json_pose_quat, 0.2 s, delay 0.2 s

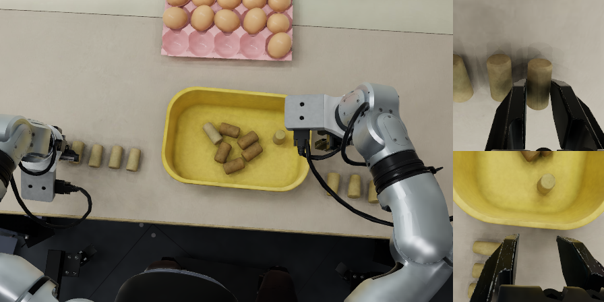R 338 -143 93, -1 27 -96, 100 8 1, 33. L 277 293 25, 17 12 -98, -2 99 11, 18. Camera 85 -27 904, 25 3 -97, 13 -99 0
{"right": {"position": [0.338, -0.143, 0.093], "rotation": [0.095, -0.672, -0.727, -0.097], "gripper": 0.033}, "left": {"position": [0.277, 0.293, 0.025], "rotation": [0.087, -0.003, 0.995, 0.058], "gripper": 0.018}}

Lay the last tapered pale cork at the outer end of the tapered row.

{"right": {"position": [0.344, -0.124, 0.089], "rotation": [0.118, -0.661, -0.730, -0.129], "gripper": 0.032}, "left": {"position": [0.273, 0.293, 0.023], "rotation": [0.077, -0.003, 0.995, 0.057], "gripper": 0.033}}
